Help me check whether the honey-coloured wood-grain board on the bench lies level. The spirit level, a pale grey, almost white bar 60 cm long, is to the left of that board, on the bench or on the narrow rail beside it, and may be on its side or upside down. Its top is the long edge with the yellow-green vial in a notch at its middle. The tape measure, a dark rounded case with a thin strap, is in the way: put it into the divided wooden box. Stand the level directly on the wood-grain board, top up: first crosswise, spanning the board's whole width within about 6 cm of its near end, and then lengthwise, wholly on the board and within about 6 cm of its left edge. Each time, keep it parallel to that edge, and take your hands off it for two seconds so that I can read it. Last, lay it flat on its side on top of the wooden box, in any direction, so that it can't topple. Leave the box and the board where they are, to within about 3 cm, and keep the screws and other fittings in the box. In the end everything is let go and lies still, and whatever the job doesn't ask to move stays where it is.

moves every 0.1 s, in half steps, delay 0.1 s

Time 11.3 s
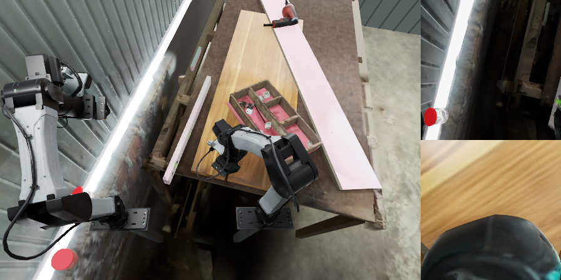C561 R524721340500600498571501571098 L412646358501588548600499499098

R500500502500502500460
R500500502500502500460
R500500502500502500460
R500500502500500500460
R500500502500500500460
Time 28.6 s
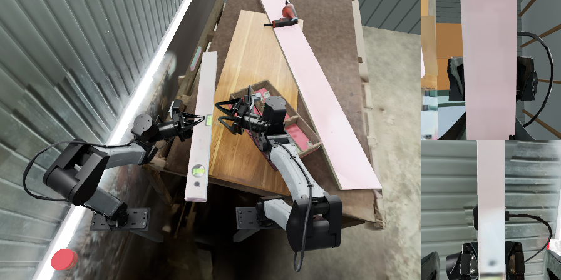C561 R510653364411514544515599500077 L502656357597485520484401503023

R473510528496506501500
R477506527498508500500
R479502526500508500500
R482498524500508500500
R486494523500508500500
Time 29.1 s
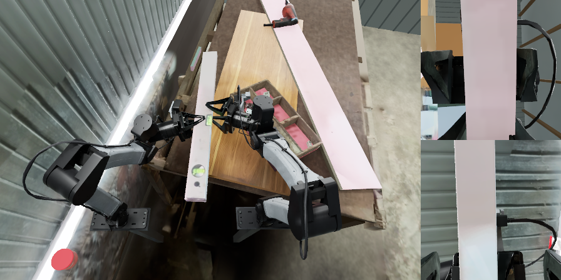C561 R503657366410515542515599497077 L502656357597485520484401503023

R488488523502508500500
R488484525504508501500
R488480525506506501500
R490478524506506501500
R494476522506506501500
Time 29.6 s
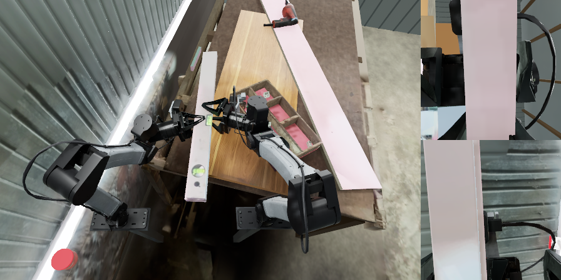C561 R500660367411516542515599495077 L502656357597485520484401503023

R497468519509506502500
R499466518509506502500
R499468516508506500500
R499468516508506500500
R498474513506504501500
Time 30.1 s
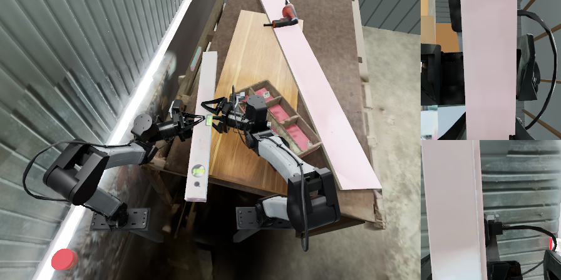C561 R499659369411515543515599496077 L502656357597485520484401503023

R501488508
R501496504
hold
hold
hold
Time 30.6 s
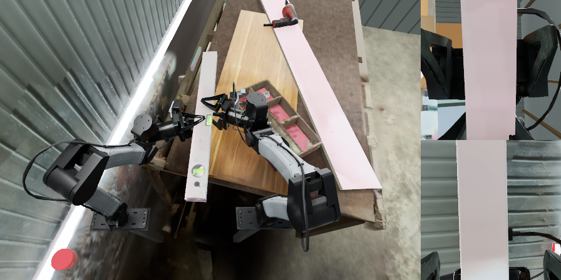C561 R499656370412514545515599498077 L502656357597485520484401503023

hold
R500502500500500500460
R500500500500500500460
R500500500500500500460
R500500500500500500463
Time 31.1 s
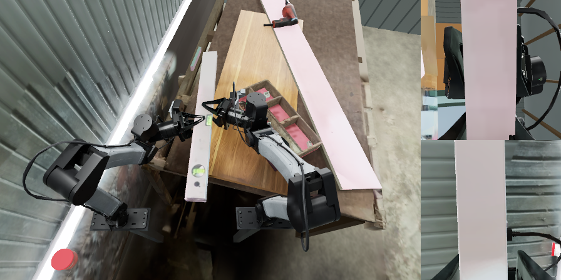C561 R499656370412514545515599497032 L502656357597485520484401503023

R500500500500500500474
R500500500500500500478
R500500500500500500478
R500500500500500500478
L500500500500500500540
L500500500500500502540
L500506500496500503534
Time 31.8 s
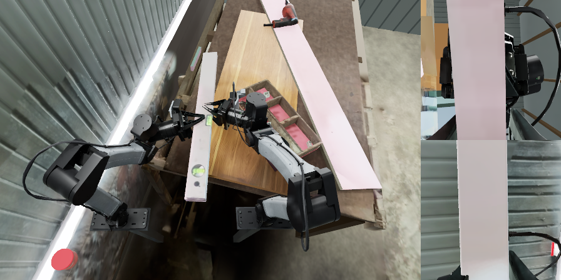C561 R499656370412515545515599497023 L502655356597484520483401502033

R499484496507500503490 L500522498493500505507
R499484494507498503490 L500522498493500505500
R499484494507498503490 L500520498493500505500
R499488492 L500518498494500503500
R499490492 L500514498
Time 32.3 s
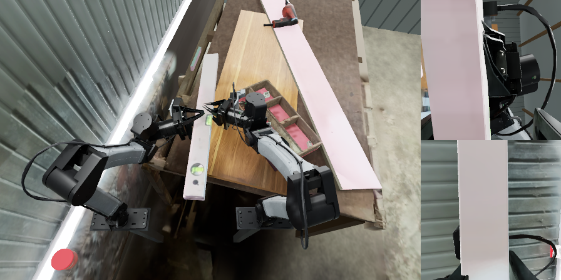C561 R499658371412516546516599496023 L502654357597484520483401501067

R499492492 L482516493
R500494492 L466518490
R500496492 L442516486
R499500494 L424512484
R499504496 L417516479
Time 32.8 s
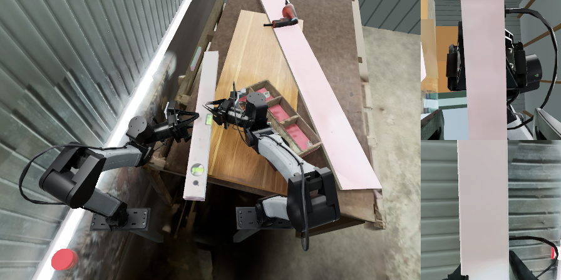C561 R499656371412514546515599498023 L496656356596484522483401500067

R500506498 L416520475494508501500
R500504498 L430522476492510501500
R498518523502490489490 L449518491496504513500
R497534547508480480490 L465514507504496524500
R495542568515470471490 L482496522522490530500
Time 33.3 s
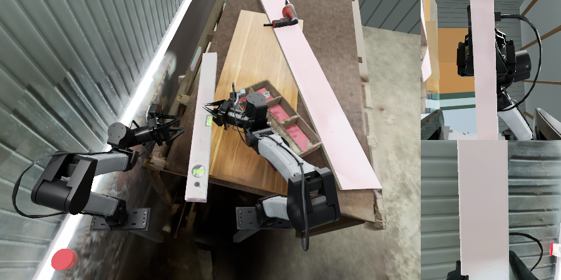C561 R499658370411517542517598497023 L481660354596487524486401503067

R501534579525466469490 L496476535543486533500
R503518571535460469490 L507462548555484532500
R504510562541456472490 L512458553559482534500
R506510552544452473490 L511460559556478536500
R509514545544452473490 L511458561554478539500
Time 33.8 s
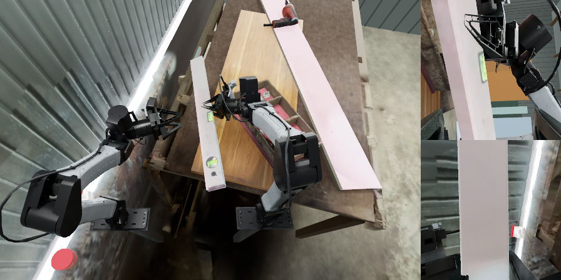C561 R498671381410538523539592501023 L481661361595507531509401493067

R513518536544452473490 L506454562553478541500
R516518532544452473490 L500454565549478542500
R521520525542454474490 L494452564545480542500
R526524520541456472490 L491454563541482545500
R534528506537456471490 L490458563537482546500
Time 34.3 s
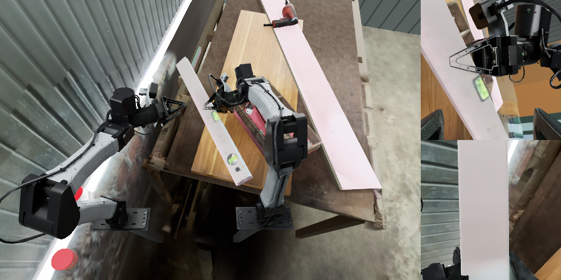C561 R500677383417555504554580526023 L481655369587524543537411475067

R538532497533458469490 L490464565536482548500
R542534484531460468490 L488468565534482549500
R546534473526460467490 L488470567532482549500
R549532456522462465490 L490472565531482547500
R550526444520464466490 L492474565529482545500
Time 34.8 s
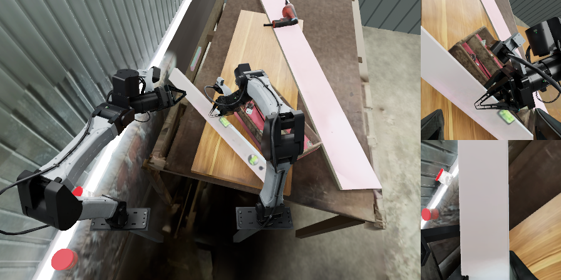C561 R507683378432573494561561551023 L480649378573540555564431466067

R542514451516472477490 L491482551523484534500
R541506437514474477490 L493490538514488522500
R541508427512474475490 L495498525508492511500
R537510428510476476490 L497500519503496506500
R539512426509474474490 L501500516
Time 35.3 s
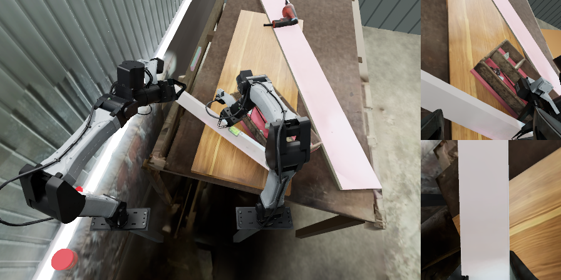C561 R514687369446584493561545565023 L478646384562545564576446464067

R542518419509474472490 L503500514
R541520425507476474490 L502500512
R543520425509474474490 L501498506
R545524424511472473490 L503496504
R542524429509474474490 L502496500
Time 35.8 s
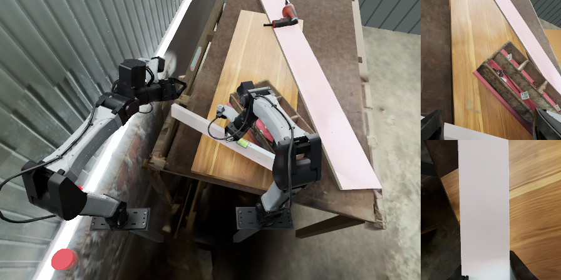C561 R522690353462592494556528578023 L478646386561545565577448464067

R544528429512472475490
R546534428516470477490
R542534433512472479490
R534540443517468491490
R528548454522466500490
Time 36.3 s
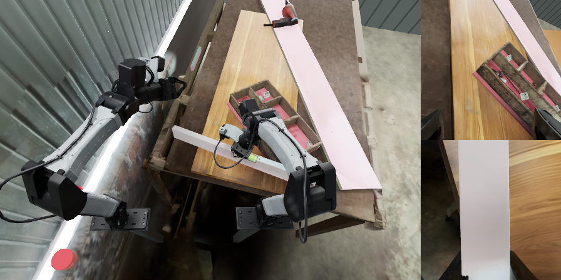C561 R528694340473596501545512588023 L479646386561545565577448464067

R522568455520466506490
R517578460514470508490
R511574470506474509490
R507566472499482506490
R505554481494488503490
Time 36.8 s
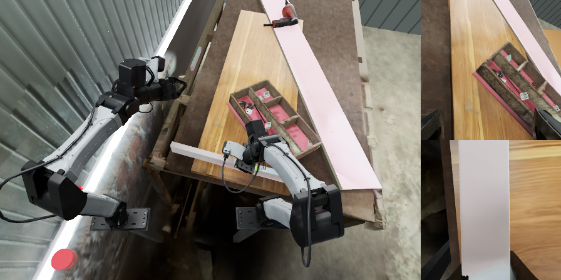C561 R531707334467594512529497596023 L479646386561545565577448464067

R503546485494494501490
R505542485490496500490
R507536482488498500490
R506534480486498501490
R503532485488500500490
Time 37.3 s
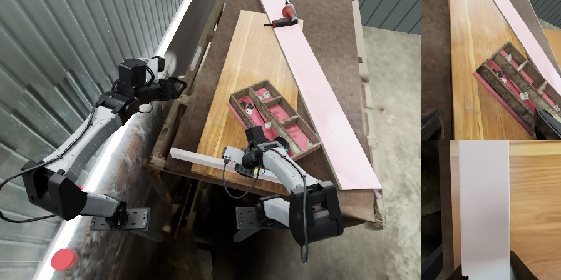C561 R531713334466593514526495597023 L479646386561545565577448464067

R503534483488500500490
R503534481486500501490
R502534479484500501490
R503532481486500501490
R503526481486502501490
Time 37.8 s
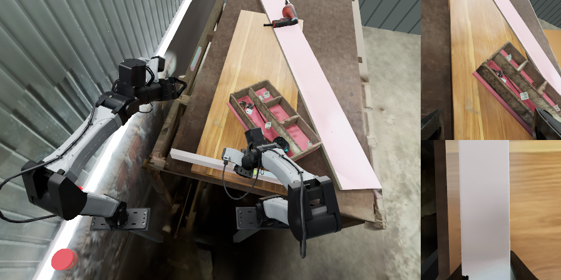C561 R530717334465593514525495597023 L479646386561545565577448464067

R505522481486502501490
R505518481486502501490
R505518481488500500490
R505516481488500500490
R505516483488502500490
R503514485490502500490
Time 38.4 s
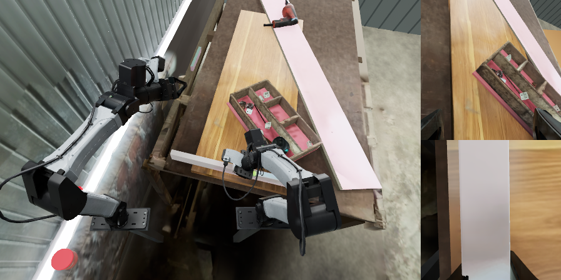C561 R530718334465593512526497597023 L479646386561545565577448464067

R504508489492500500490
R502504491
hold
hold
hold
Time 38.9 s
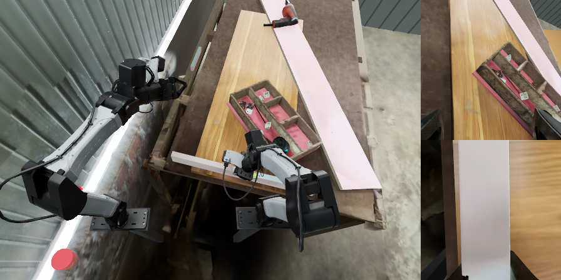C561 R531720332464593509526501596023 L479646386561545565577448464067

R500500500500500500540
R500500502500500500540
R500500502500500500536
R502500502502500498507
hold
hold
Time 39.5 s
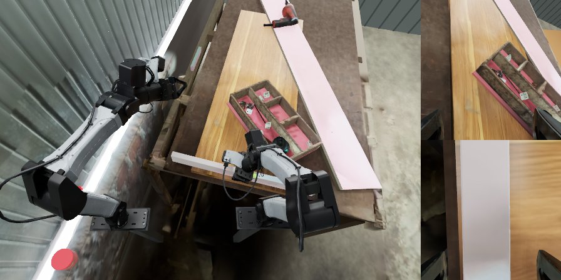C561 R530719332464593508526502597067 L479646386561545565577448464067

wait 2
R502480502
R502460502
R500426510
R498402521508500500500
R496380521511500502500
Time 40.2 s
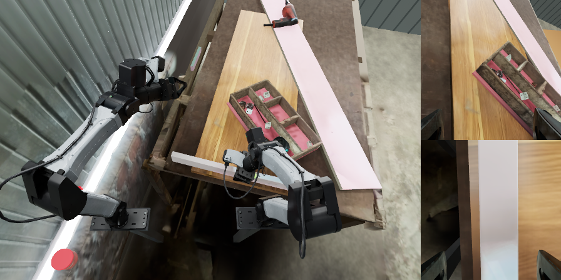C561 R531713330465594505526505596067 L479646386561545565577448464067

R498370521511500502500
R505398517510500500500
R515432513510500500500
R523472504506500499500
R523490502506498497500
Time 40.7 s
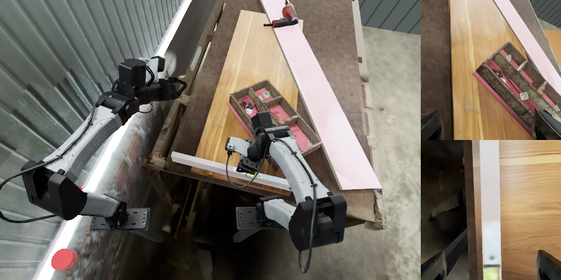C561 R532694331465593507527503596067 L479646386561545565577448464067

R519494503506498497500
R516498501
R518500499
R518502497
R517506493501498496500
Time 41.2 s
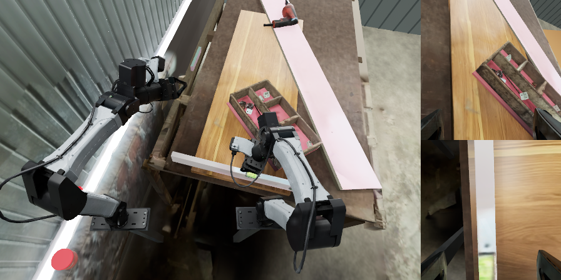C561 R536694331466594508527501596067 L479646386561545565577448464067

R513506492
R509508492
R507506493
R505506493
R505506493
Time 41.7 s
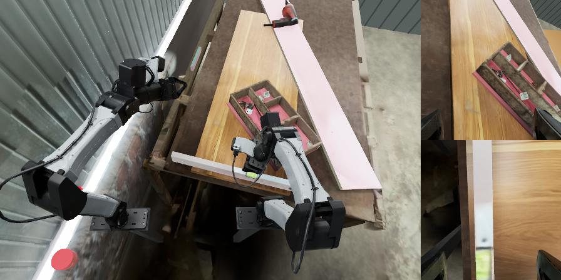C561 R537694331467594509526500596067 L479646386561545565577448464067

R505506493
R503506493
R503506493
R501506496
R501502496
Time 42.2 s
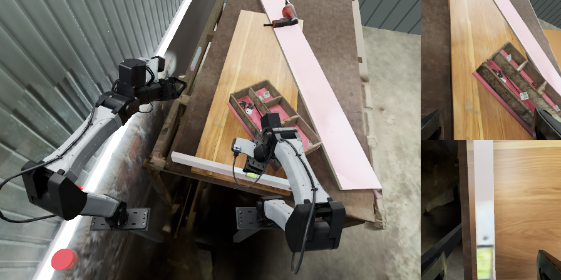C561 R538694331467594509526500596067 L479646386561545565577448464067

R500500498
hold
hold
hold
hold
hold
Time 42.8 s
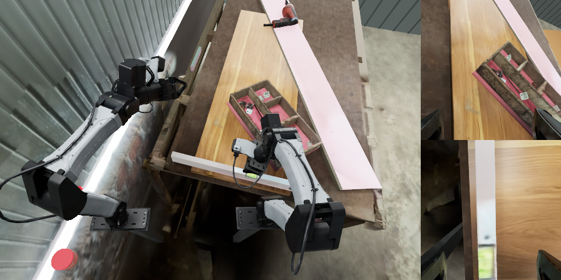C561 R538694330468594509526500596067 L479646386561545565577448464067

hold
hold
hold
hold
hold
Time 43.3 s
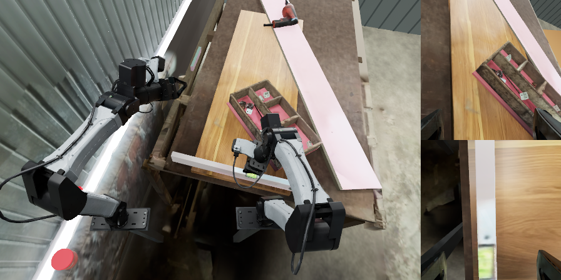C561 R538694330468594509526500596067 L479646386561545565577448464067

hold
hold
hold
hold
hold
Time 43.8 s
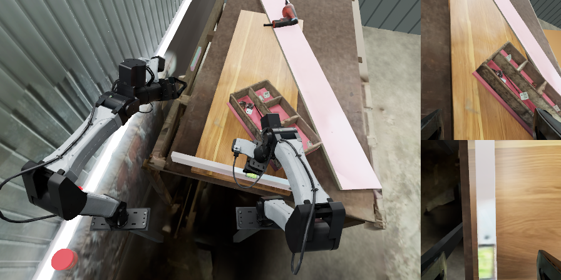C561 R538694330468594509526500596067 L479646386561545565577448464067

hold
hold
hold
R500530492496500501500
R501558484492500501500
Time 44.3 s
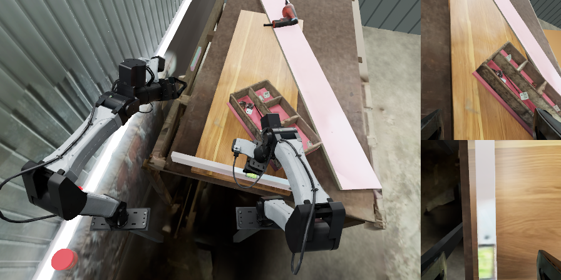C561 R538695330468594508526501596067 L479646386561545565577448464067

R499550486492500501500
R499552494
R498558502
R499566496
R499542494
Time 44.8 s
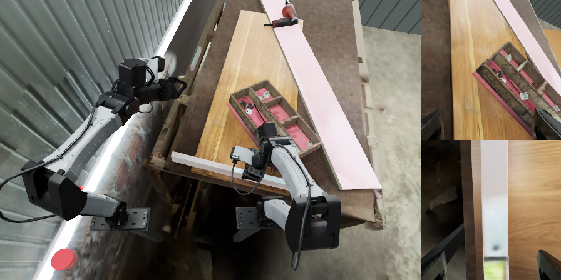C561 R538707328468594506526503596067 L479646386561545565577448464067

R498532502
R498530511502500502500
R498534509
R499530504500500502500
R499524504
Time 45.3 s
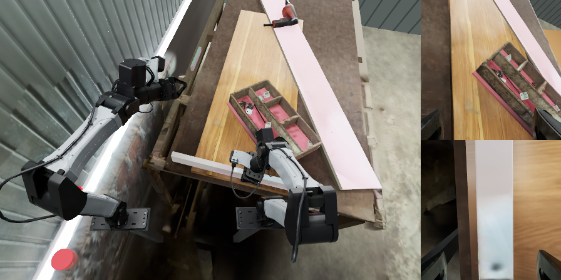C561 R538714328468594506526503596067 L479646386561545565577448464067

R499520504
R499518504502500502500
R499518504
R499518504
R499514504
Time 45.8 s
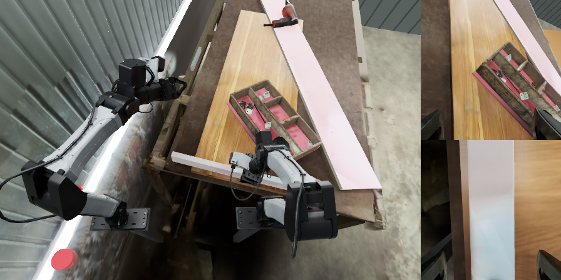C561 R538718329468594507526501596067 L479646386561545565577448464067

R498508502
R498504502
R499502504
R499502504
R499502504
R498502502
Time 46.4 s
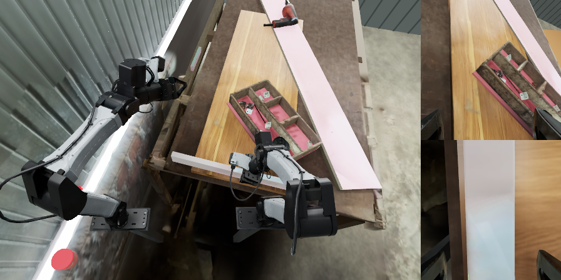C561 R538719329468594507526502596067 L479646386561545565577448464067

hold
hold
hold
hold
R498500500500500502460
R498500500500500502460
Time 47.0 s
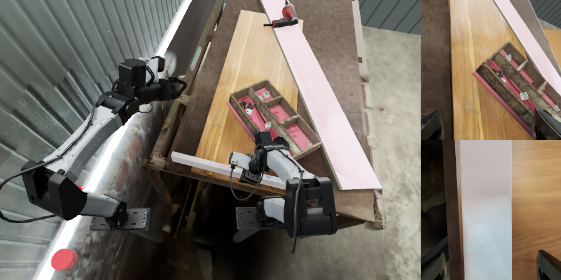C561 R538720330467594507526502596057 L479646386561545565577448464067

R500500500500500500460
R500500498500500500472
R500500498500500500478
R500500498500500500478
R500500498500500500478
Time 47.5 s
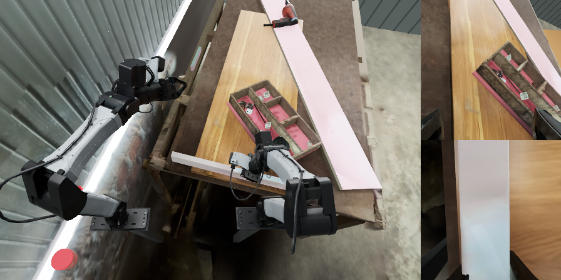C561 R538720330467594508526501596023 L479646386561545565577448464067

R498486513506500501490
R497472529514500501490
R498438533516500501490
R498404535518500501490
R495368540523500502490
R495348550527500503490
R493350560523510502490
R491360571518522501490
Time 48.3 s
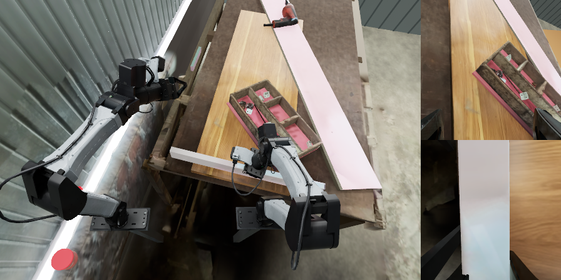C561 R538704329468594508527501596023 L479646386561545565577448464067

R490384585516536497490
R486404590509546496490
R481428591506552497490
R475442596506554497490
R480452579508544499490
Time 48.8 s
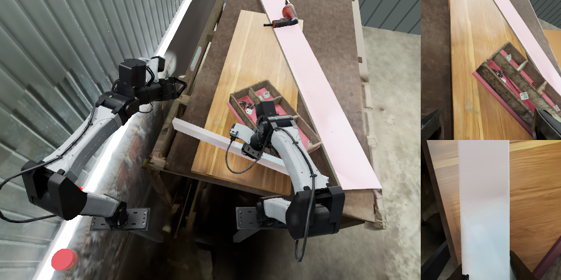C561 R536689343474595515546499589023 L479646386561545565577448464067

R475456584512542500490
R468458589513540502490
R461460597515538503490
R458462600515540503490
R456464600515540503490
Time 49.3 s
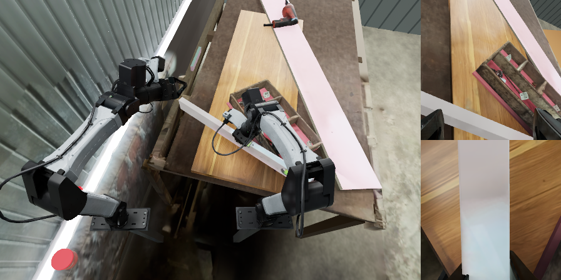C561 R531690356480596517566500575023 L479646386561545565577448464067

R453466605517540503490
R467462582517530503490
R466462580517530505490
R460464589519530505490
R449466605519534505490
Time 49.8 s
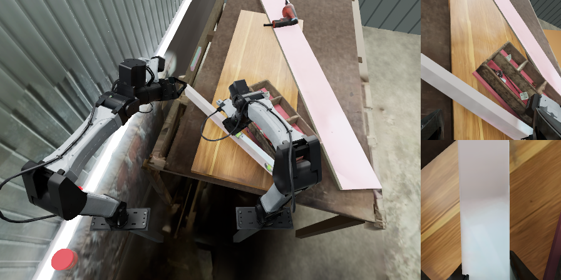C561 R525692369484597520579501561023 L479646386561545565577448464067

R459464583517526505490
R463464582519528505490
R460462591519532505490
R449464607521536504490
R459462585521528504490
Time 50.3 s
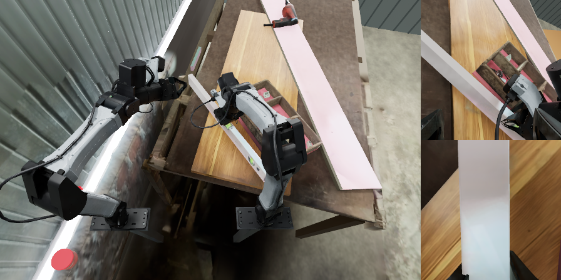C561 R518696382487597522588501547023 L479646386561545565577448464067

R463462582521530504490
R462458591519536503490
R461458595521536502490
R465464594519542503490
R469464593519548503490
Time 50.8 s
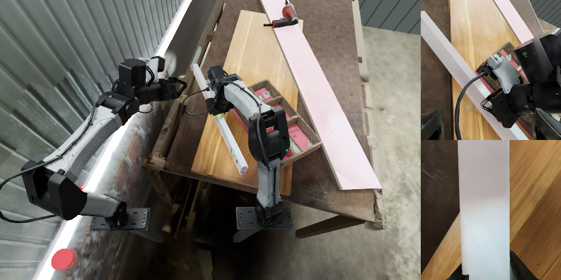C561 R512699395490596525595502530023 L479646386561545565577448464067

R479460594519554503490
R490456585520558500490
R503454571520558500490
R512452565522560500490
R517472558520558498490
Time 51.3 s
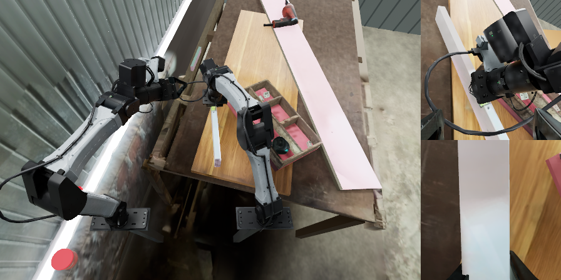C561 R510702407499597525600501500023 L479646386561545565577448464067

R521494555520556498490
R517520546520542496490
R511528537520526496490
R511518528517516495490
R513516516513510493490
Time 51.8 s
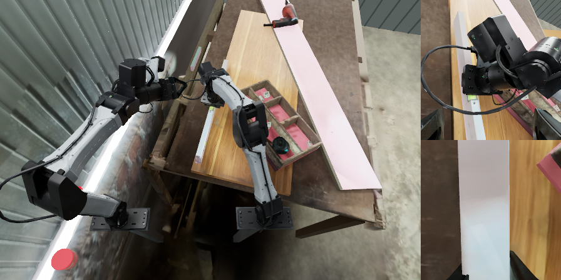C561 R511710412505596528597502476023 L479646386561545565577448464067

R512510518513508493490
R510504521513506493490
R511500516511506494490
R509498515511504494490
R508500511507504495490
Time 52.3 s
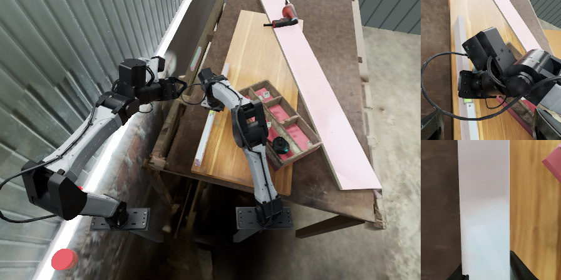C561 R512717413506595530597502475023 L479646386561545565577448464067

R506498509505504495490
R505502507505502495490
R503508507505502495490
R503510506
R503506506
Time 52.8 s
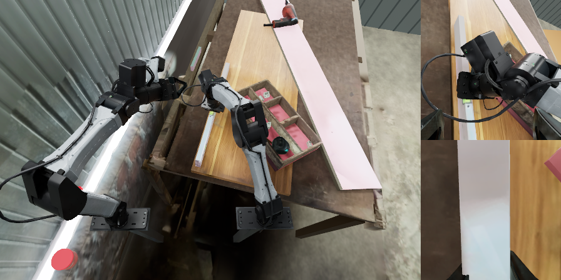C561 R512719413506595531597502475023 L479646386561545565577448464067

R503502506
R503500504
R503500504
R503500504
R503500504
R503500506
R505500505
R505498505
